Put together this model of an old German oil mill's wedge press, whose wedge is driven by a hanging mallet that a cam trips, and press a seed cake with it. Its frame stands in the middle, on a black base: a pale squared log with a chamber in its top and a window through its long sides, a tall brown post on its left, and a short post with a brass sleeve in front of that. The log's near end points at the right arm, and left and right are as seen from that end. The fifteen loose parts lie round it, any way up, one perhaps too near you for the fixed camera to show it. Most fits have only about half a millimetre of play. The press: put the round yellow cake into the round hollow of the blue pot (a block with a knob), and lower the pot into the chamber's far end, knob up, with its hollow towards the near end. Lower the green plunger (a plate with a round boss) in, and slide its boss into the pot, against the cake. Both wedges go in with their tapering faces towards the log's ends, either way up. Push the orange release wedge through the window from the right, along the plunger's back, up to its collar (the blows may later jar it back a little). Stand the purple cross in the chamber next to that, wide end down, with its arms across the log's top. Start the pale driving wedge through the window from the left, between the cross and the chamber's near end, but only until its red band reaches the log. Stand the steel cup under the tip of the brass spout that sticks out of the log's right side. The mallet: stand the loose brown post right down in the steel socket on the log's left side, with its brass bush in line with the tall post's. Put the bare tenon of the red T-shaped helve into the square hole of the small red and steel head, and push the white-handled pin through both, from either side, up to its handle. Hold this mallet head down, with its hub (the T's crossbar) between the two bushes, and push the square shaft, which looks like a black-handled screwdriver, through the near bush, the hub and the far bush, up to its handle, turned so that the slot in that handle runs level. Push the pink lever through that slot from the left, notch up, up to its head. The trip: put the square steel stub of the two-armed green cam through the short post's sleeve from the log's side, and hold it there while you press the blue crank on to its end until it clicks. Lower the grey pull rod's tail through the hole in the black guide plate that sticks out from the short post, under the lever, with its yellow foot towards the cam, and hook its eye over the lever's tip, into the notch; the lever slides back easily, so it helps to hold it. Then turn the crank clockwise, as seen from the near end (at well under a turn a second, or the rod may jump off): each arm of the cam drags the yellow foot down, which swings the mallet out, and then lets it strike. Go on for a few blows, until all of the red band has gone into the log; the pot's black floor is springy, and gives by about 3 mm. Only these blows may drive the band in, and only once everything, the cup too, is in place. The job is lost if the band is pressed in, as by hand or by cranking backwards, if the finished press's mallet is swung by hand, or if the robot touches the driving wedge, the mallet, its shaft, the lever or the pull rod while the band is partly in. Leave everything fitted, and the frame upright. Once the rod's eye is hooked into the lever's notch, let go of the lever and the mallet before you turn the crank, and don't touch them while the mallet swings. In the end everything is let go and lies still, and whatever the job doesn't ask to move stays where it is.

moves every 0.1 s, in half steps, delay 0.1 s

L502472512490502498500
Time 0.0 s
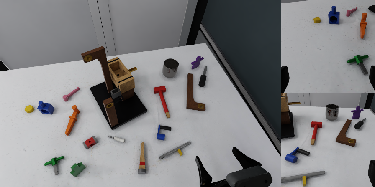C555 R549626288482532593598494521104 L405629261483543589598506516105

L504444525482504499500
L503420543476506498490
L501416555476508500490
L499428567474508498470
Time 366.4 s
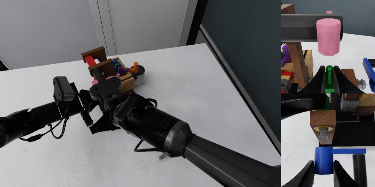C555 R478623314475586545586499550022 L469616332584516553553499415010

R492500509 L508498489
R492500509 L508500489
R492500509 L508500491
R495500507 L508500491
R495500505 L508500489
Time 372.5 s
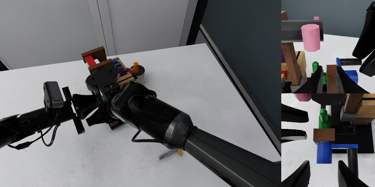C555 R477616316473585545585499552032 L465612324586513549550498413016

R573520464487476471500 L476460484512468492500
R586540460483468467500 L481454479514458488500
R587550456479462466500 L481456481514454488500
R581554455479460468500 L472474483510450491500
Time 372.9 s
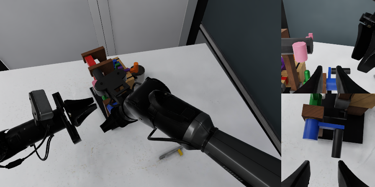C555 R487617312478589539577491563032 L465604316581503558558501419016

R577554452481458470500 L465488482503448492500
R569550453482456473500 L453504478499448496500
R565548452482456473500 L444516474494448499500
R558548455482456473500 L432532470489448502500
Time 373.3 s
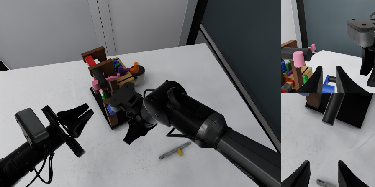C555 R499625308484595528559486580032 L463599307568494573573501432016

R556548457484456473500 L427544465485450504500
R541532464487470480500 L440542484485462504500
R536530466489472482500 L438548483483466505500
R536530466487472482500 L435556475481466507500
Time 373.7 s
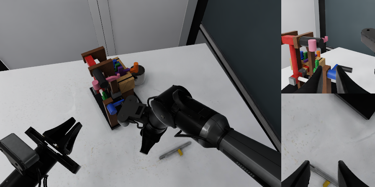C555 R506631304490597521539484591032 L456601299553495585585499447016

R536530468487472480500 L436558473480468509500
R540532466488468476500 L451548490483474507500
R543538465489464472500 L469534505487484506500
R546544465487460467500 L480526511489488506500
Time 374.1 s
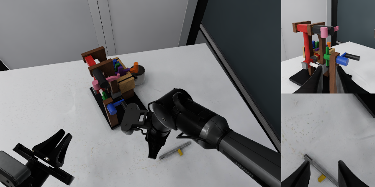C555 R510634302495598518523484596032 L450606294543500590590498457016

R546544465487456467500 L482524511489492506500
R544542469488456465500 L482524511489492504500
R543540471488456465500 L484526511489492504500
R543540473488456465500 L486520510491492505500
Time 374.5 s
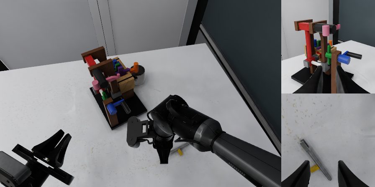C555 R516640300505599516499484599032 L449606294542501591591498458016

R543538475488456465500 L490516509493494503500
R543538475487456467500 L493510507496496501500
R542538477487456467500 L497504504
R538540480488466474500
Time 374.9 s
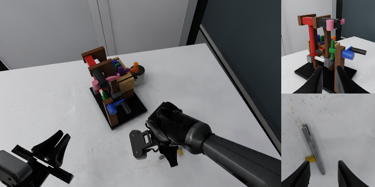C555 R521645299516597516473489596032 L448609295539505592592498461016

R532538481489476480500
R523534484492486485500
R519528485492490488500
R517524485494492489500
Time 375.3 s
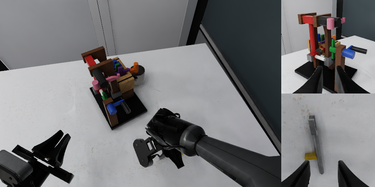C555 R525650299522596516461494592032 L448609295539505592592498461016

R519522483493492491500
R519522483493492491500
R519522483491492490500
R517518483491494490500
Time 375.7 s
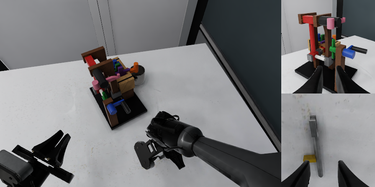C555 R525653299523596516458495590032 L448609295539505592592498461016

R515512482493496491500
R515508484493498491500
R515506482495500493500
R513506482495500493500
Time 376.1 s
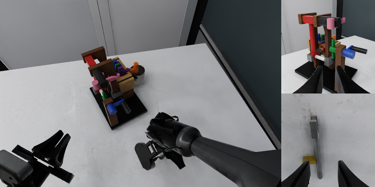C555 R526654299524596516456496590032 L448609295539505592592498461016

R513504482495500493500
R510502488495500495500
R508500491
R507500493
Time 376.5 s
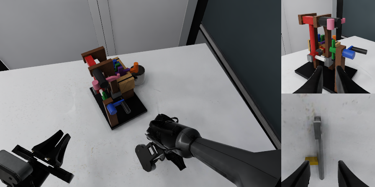C555 R526655298525596515455497589032 L448609295539505592592498461016

R505500493
R505500497
hold
hold
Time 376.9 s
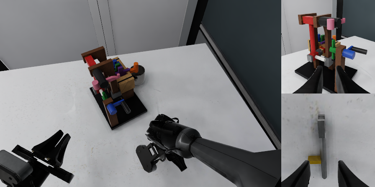C555 R527655297526596514455499590032 L448609295539505592592498461016

hold
R504514501
R508526501
R506524503
R505526507
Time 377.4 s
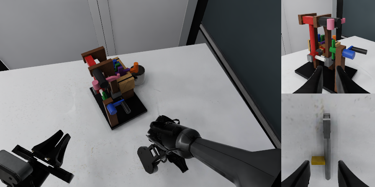C555 R529657296527595512456501590032 L448609295539505592592498461016

R502526511
R504526511
R503520509
R502516511
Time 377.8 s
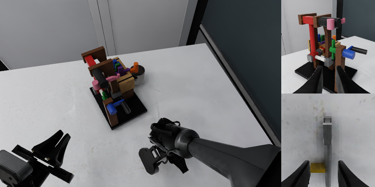C555 R530660296526596512456501590032 L448609295539505592592498461016

R502518511
R502514511
R502516511
R502516511
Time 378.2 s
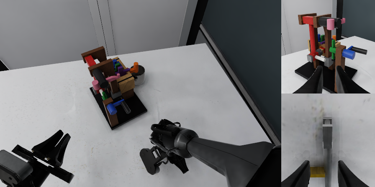C555 R530663297526596513456501590032 L448609295539505592592498461016

R501514508
R499510508
R499506508
R499504508
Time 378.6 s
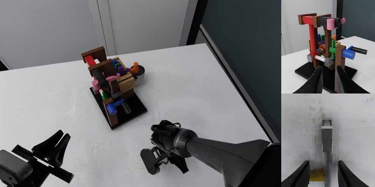C555 R531664297526596513456500590032 L448609295539505592592498461016

R499502508
R499502508
R499502506
hold
hold
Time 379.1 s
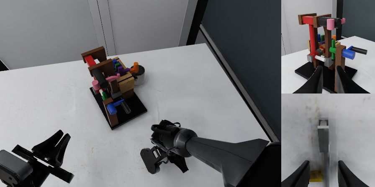C555 R530664298526596514455499590032 L448609295539505592592498461016

hold
hold
R500500500500500500468
R500500500500500500468
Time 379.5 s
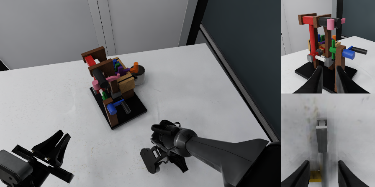C555 R530664298526596514455499590024 L448609295539505592592498461016

R500500500500500500483
R500500500500500498491
R500500500500500500491
R500500498500500500491
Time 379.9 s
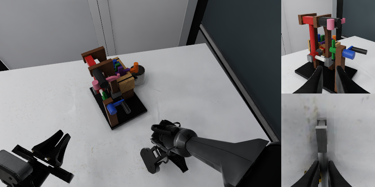C555 R530664298526596514456499590009 L448609295539505592592498461016

R498470502500502500491 L487508516495494507500
R497440504500504502491 L474516532489486514500
R497416506499506504491 L464526543486480522500
R493416519500516514491 L453542549477476529493
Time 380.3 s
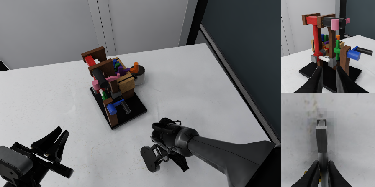C555 R531660299526595514457499590009 L446609298535507593594501465016

R491428531500526522491 L444550553472474532493
R488444545501534531491 L443554551466476533494
R487452551503536533491 L445558548462480532500
R488456557506534534491 L451558540457484529500
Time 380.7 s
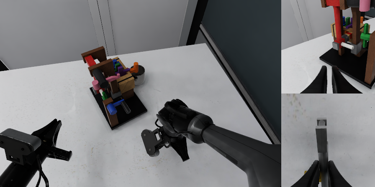C555 R530650305517598511472494596009 L437615307519524595597513477004

R490458561506534534491 L456558535453488527500
R495458566508534534491 L467556527452496520500
R498458571510534534491 L478554521451504516500
R502458571513534533491 L496546513450514508500
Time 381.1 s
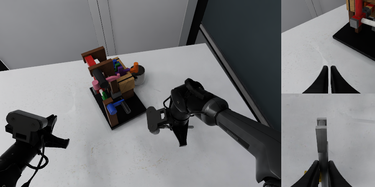C555 R529645314502599513494487599009 L430622314508548588596521480002

R502458571513534533491 L510538510451522504500
R500456573517534531491 L528522505458532497500
R499456575519534532491 L542508503465538492500
R496454572523534530491 L558488504476544484500
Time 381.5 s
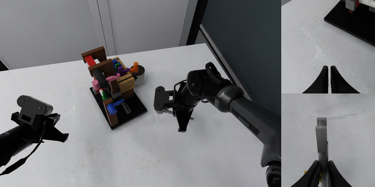C555 R530640325490598519516482597009 L431627318515567573592517466002

R494452570523536530491 L564474505483546479500
R489452565526536529491 L566460503492550476500
R483450562528538529491 L567450501496550475500
R476450557528538529491 L565440501502550476500
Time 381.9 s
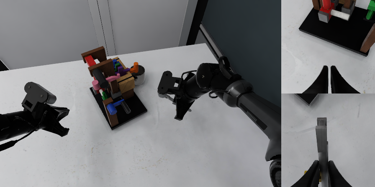C555 R529635335482593532537476590009 L439622320538569561583504444002

R473446550530538529491 L563434500506550477500
R465448539527536531491 L561430498512548478500
R454448531529534531491 L560426496516548476500
R446450519527530533491 L566436503516540480500
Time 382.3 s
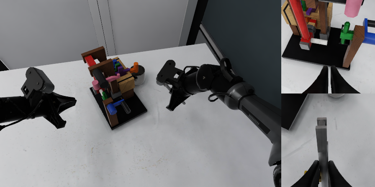C555 R526630343478585548558471576009 L448611323559561553567499426002

R441450512527528533491 L575446513513532482500
R452456508522520528491 L565464513508522487500
R445454501523518530491 L548480502503516492500
R436450493525518535491 L528492491501512496500
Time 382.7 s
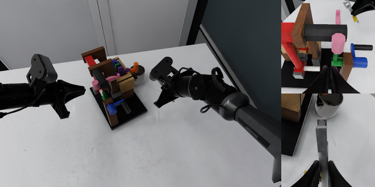C555 R518626344475576560572473564009 L456604327570551549557500418002

R424444483527520543491 L516496487498508498500
R420440478527518547491 L515496486498508498500
R421438474526514549491 L515496486498508498500
R425436473524512551491 L515496486498508498500
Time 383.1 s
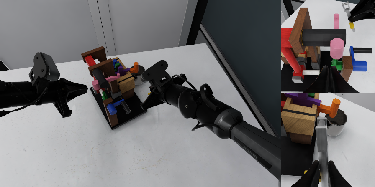C555 R505621341466561572583483553009 L457603328571551548556500417002

R428434470522508552491 L512498488498506498500
R430434468522506552491 L508498491
R430436470520500552491 L505498497
R433440476516498547491 L500500498
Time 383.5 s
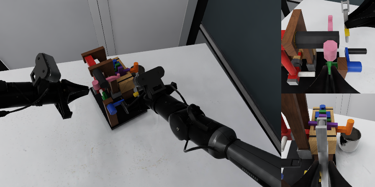C555 R495615336458547578587499548010 L459603326573551546554499416002

R446446483512498539491
R457462501510498526491
R469478515508498515491
R474484524507500509491
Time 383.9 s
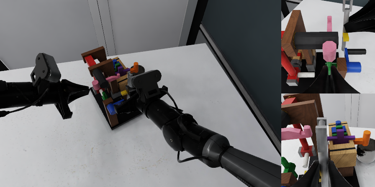C555 R487610334451536579587512549010 L459603326573550546553499415002

R476480524507498507491
R478476523507498507491
R481476519507500507491
R484476520507500507491
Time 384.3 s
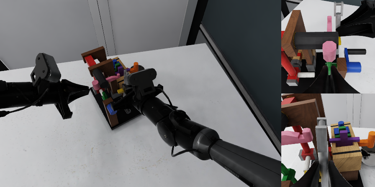C555 R484612337449535579586514549010 L459603326573550546553499415002

R484478520507500507491
R484478520507500507491
R489476514507500507491
R494472511507500505491
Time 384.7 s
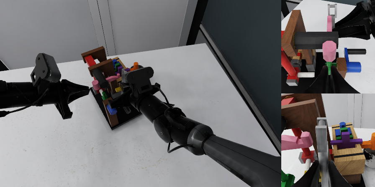C555 R482612339449535579586515549010 L459603326573550546553499415002

R495472507507500505491
R495472507507500505491
R495474505507500505491
R495474505507500505491
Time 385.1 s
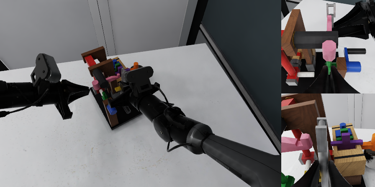C555 R482612340449535579586515549010 L459603326573550546553499415002

R497478506508500503491
R497484504
R500490502
R500496500
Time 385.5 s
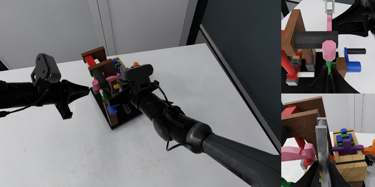C555 R481609341448532580586516549010 L459603326573550546553499415002

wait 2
R500502500 L506498503
R500506498 L511498508
R498508498 L512498510
R498514498 L512498512
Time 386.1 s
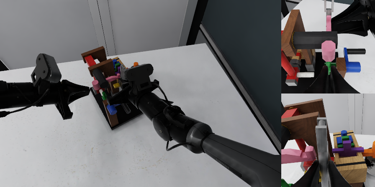C555 R481609341448530580585515550010 L460603326573550545553499415002

R497522495498498498491 L510500514
R497522495 L508502514
R497522495 L504502511
R497518495 L502502511
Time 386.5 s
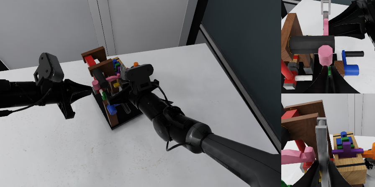C555 R481609341448529580585515550009 L461603326574550545552499415002

R497518495 L500502512
R497518495 L500502512
R497516495 L501502508
R497514495 L501502504
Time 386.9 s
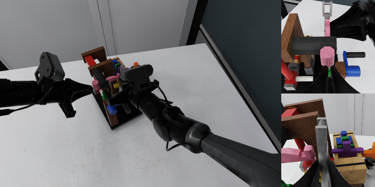C555 R481610341448530580585515550009 L461603327574550545553499415002

R499508496
R498506498
hold
hold
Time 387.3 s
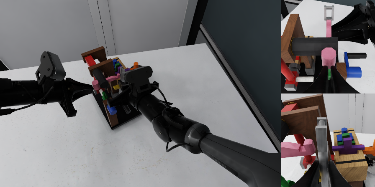C555 R481611341448531580585515550010 L462603327574550545553499415002

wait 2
R500500500500500498491
R498500498
R498502498
R500504500
R502506500
